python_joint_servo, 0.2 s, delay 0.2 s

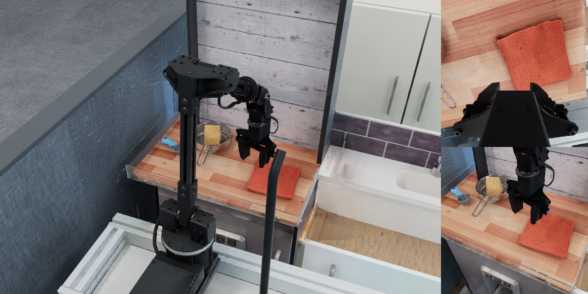R joints -5 7 30 2 50 8, 281 -20 71, 0 1 -100, -24 -97 -1, 40. Camera -516 -294 767, 72 32 -62, 40 -92 -1
arm.servo_j([-0.084, 0.124, 0.525, 0.028, 0.872, 0.145])
arm.gripper.move(0.040)

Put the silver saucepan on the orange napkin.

arm.servo_j([0.265, 0.189, 0.407, 0.022, 0.901, 0.134])
arm.gripper.move(0.041)
